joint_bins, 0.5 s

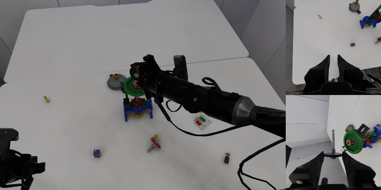R joints 38 100 -69 39 -5 53, 415 13 257, 76 53 -38, -33 -19 -92, 51. L joints 10 51 -33 -12 45 23, 219 318 174, 50 -5 -87, -10 -100 0, 20. Camera 14 44 688, 60 -6 -80, -10 -99 0

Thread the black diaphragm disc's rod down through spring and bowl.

114 135 106 186 164 134 27 128 128 128 128 128 128 52
